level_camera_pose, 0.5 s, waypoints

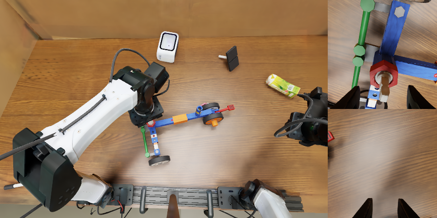R 349 519 150, 9 94 32, 96 1 -27, 26. L -83 605 213, -1 100 -1, 90 1 44, 44. Camera 748, -4 92 38, 100 5 0
R587630287509594532596501473026 L479651303499600499590501544044

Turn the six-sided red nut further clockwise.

R587630287508594532596501473027 L480654303500600499589501546044
